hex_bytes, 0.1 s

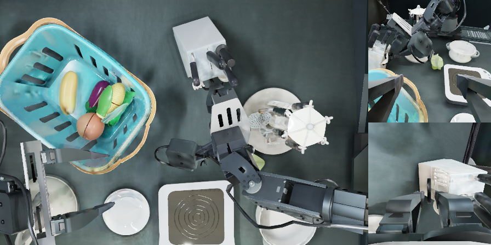R 81 654 25, -22 71 67, -21 -70 68, 15. L -104 542 -117, 94 34 10, 13 -7 -99, 69. Camera 738, 3 100 -5, 100 -3 0

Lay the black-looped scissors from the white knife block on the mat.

7FF7FE823800800800CC8800800800800800800000
